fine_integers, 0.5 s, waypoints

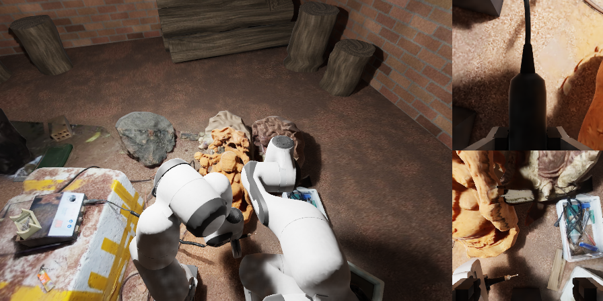R 338 -193 473, 3 -2 -100, 1 -100 2, 77. L 191 -48 179, -2 -1 -100, 97 25 -2, 28. Camera -123 -29 1259, 63 3 -78, 5 -100 0
33826,-19301,47283,31207,149,532,7749,19083,-4762,17883,-19213,-24762,368,2847

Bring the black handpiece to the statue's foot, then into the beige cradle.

33822,-19300,47279,31207,149,530,7749,24886,3255,28337,-25333,-16747,296,0
